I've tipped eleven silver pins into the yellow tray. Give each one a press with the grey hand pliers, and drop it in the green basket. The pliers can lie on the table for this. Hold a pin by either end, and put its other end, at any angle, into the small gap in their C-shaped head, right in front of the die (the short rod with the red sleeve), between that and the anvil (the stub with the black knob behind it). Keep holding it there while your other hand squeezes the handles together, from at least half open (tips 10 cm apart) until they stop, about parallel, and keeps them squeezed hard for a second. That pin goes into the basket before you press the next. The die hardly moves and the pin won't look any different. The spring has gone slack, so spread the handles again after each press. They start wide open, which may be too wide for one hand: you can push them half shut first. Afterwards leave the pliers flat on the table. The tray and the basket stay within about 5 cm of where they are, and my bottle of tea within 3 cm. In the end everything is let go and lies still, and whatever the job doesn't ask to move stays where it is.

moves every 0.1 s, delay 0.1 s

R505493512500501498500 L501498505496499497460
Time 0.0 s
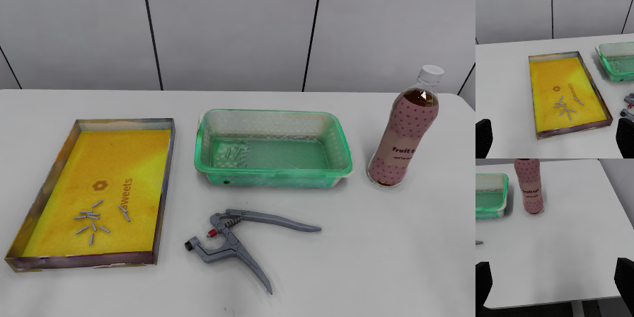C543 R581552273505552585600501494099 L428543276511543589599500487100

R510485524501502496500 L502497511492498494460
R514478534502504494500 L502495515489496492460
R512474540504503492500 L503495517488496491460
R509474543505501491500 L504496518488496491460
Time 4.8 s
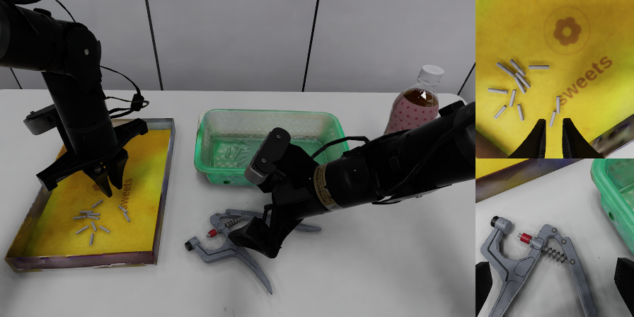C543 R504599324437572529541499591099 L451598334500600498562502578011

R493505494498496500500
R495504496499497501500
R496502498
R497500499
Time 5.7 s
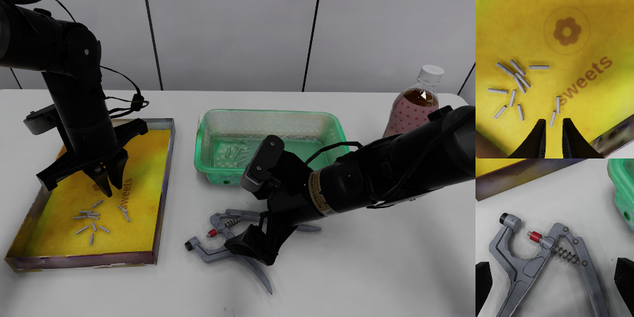C543 R503601322435572526538501593099 L451598334500600498562502578011

hold
hold
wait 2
R501510498499501500500 L500504501
R502520497 L500508502
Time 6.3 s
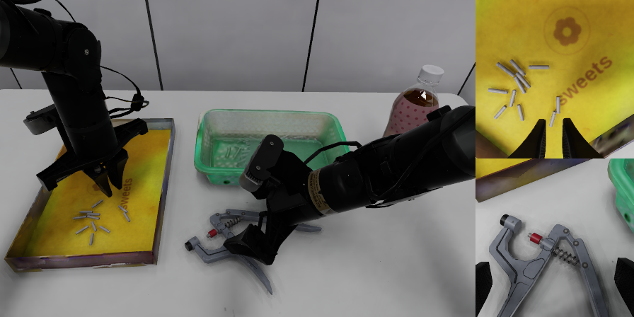C543 R502601323435572526538501593099 L451598334500600498562502578011

R502521497 L499512502
R503519495 L499513502
R503514495 L498514501
R503512495 L498515500500499501500
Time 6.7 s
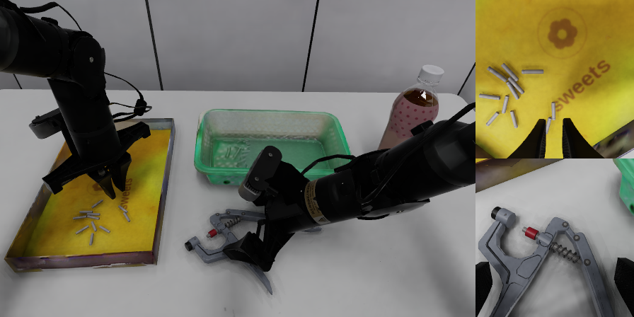C543 R502607323435571527539501592099 L451601335500600499562501578011

R503512495 L497515500
R503513495 L497515500
R502510492 L498510499
R501508488 L498506498
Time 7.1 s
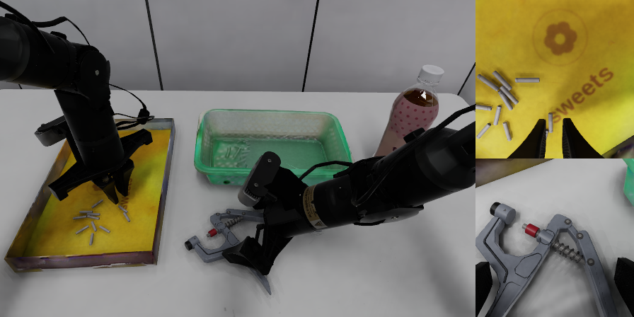C543 R502608323434570527538501592099 L451605336500600499562501579011

R502507489499501498484 L498503497
R503506491499501498484 L498503497
R504505494499501498491 L498503497
R506505495 L498502498
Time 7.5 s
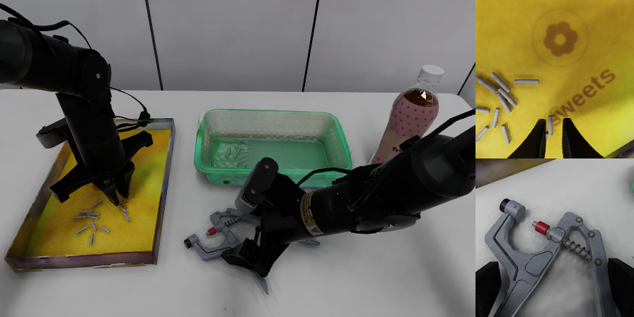C543 R501609321434570527539501592084 L451606336500600499562501579011

R506505495 L498501499
R506505495
R505505496
R504504497
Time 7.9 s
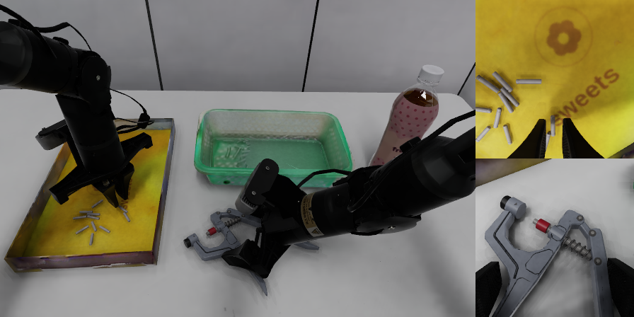C543 R501609321434571527539501592084 L451606335499600499562501579011

R504503498499500498515
R503503498499500498515
R502501500500500499509
R499498501
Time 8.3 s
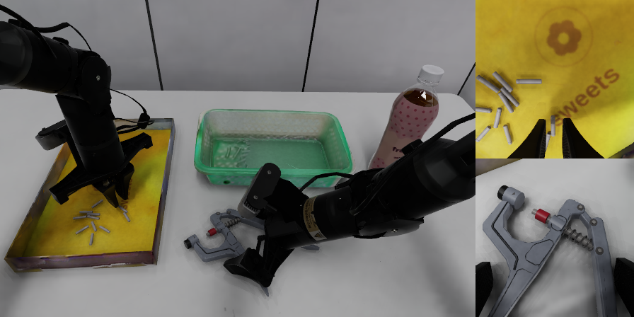C543 R503611320436573526540501592098 L451606335499600499562501579011

R498498501
R498498501
R502498500500503501500
R505498500500507501500
R508498499500511501500
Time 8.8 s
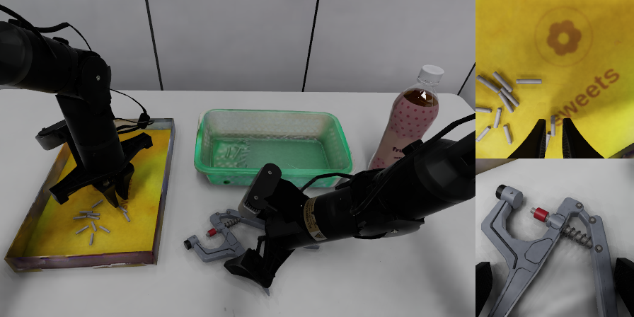C543 R503611320437573528542502591098 L451606335499600499562501579011

R509498499501513501500
R509498500501513500500
R509498500501512500500
R507498500501509500500
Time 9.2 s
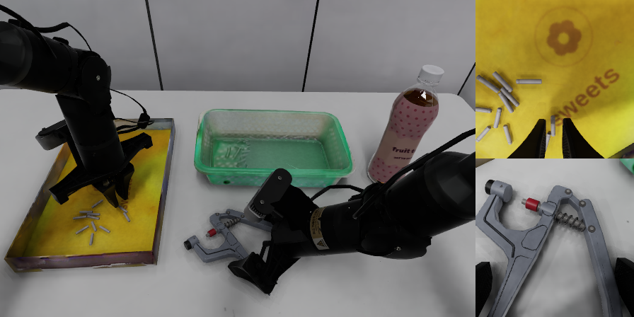C543 R506611319441573536553501585098 L451606335499600499562501579011

R507498500501509501500
R507498499500509501500
R505498500500508501500
R502497501501505501500
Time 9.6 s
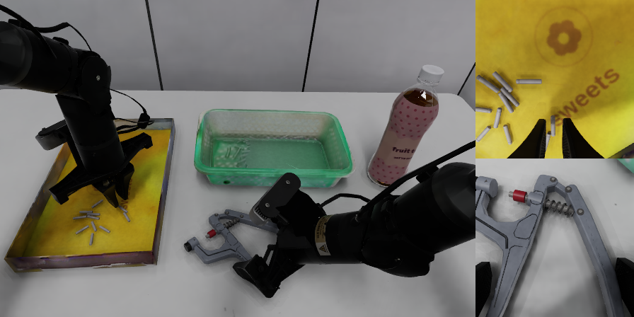C543 R509611318445573541561501579098 L451606335499600499562501579011

R500497502501503501500
R499496502
R499496502
R499497501
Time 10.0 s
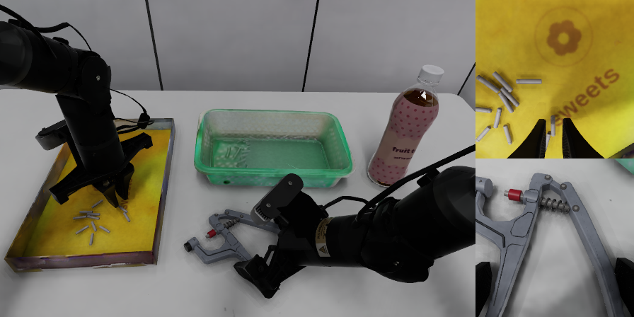C543 R509611318446573542562501578098 L451606335499600499562501579011

R499498501
R499498501
R499498501
R499498501
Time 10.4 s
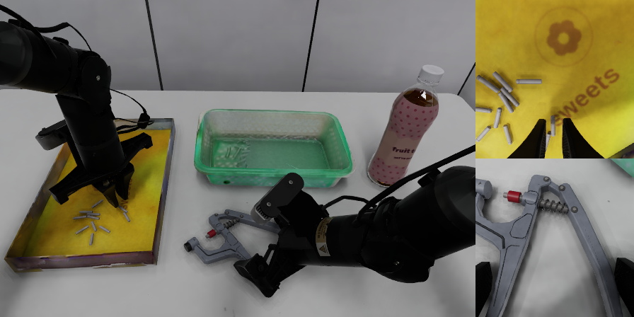C543 R509611318446573543563501578098 L451606335499600499562501579011

L500502500
L501504500499499499500
L501507500
L501508499
L501506500
L501505500
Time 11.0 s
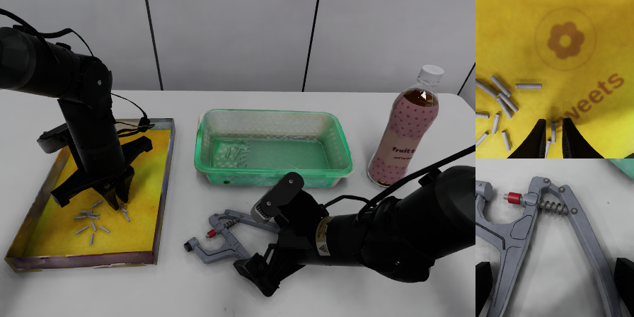C543 R509611318446573543563501578098 L451608336499600498561502579011

L501504500
L501503499
L502503499
L502503499
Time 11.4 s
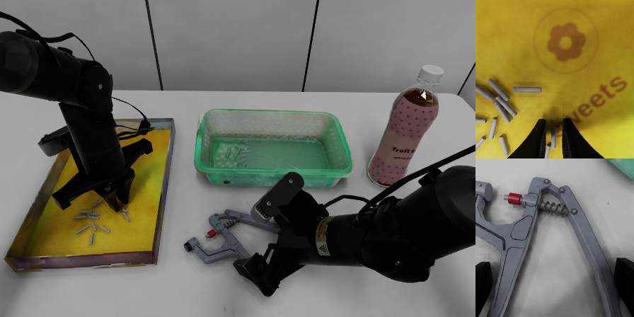C543 R509611318446572543563501578098 L450609336499600498561502579011

L502503499
L502503499
L502504499
L502504499
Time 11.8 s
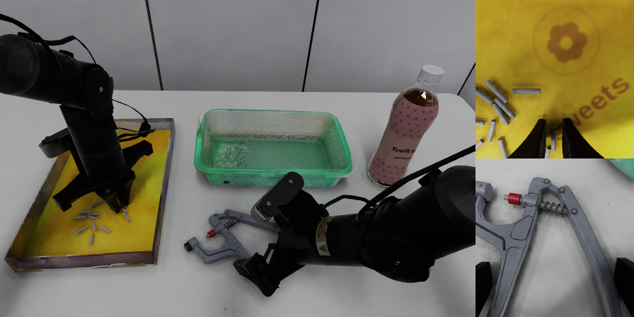C543 R509611318446572543563501578098 L451610336499600498561502579011

L500500500
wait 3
L500500500500500500489
L500500500500500500489
hold
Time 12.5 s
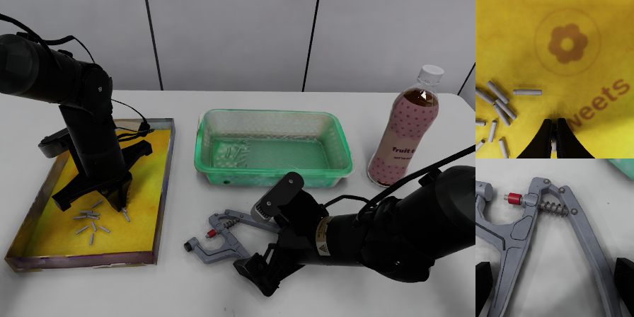C543 R509611318446572543563501578098 L450610336499600498561502579002

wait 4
L501494500
L501487500
L504479499500508500499
L507472499501516500499
L511467498501522500499
L513466496500525500499
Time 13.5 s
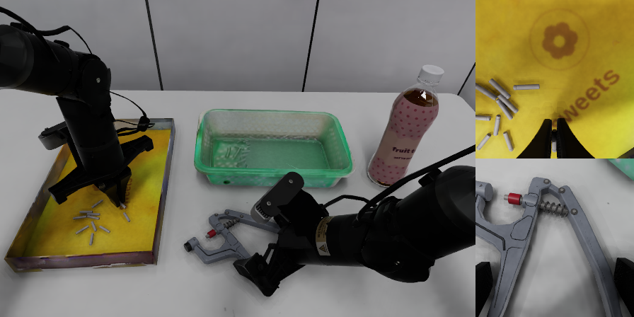C543 R509611318446572543563501578098 L452605336500600499570501571002

L509474497500517500499
L505483497500509500499
L502490498500503500499
L502492499
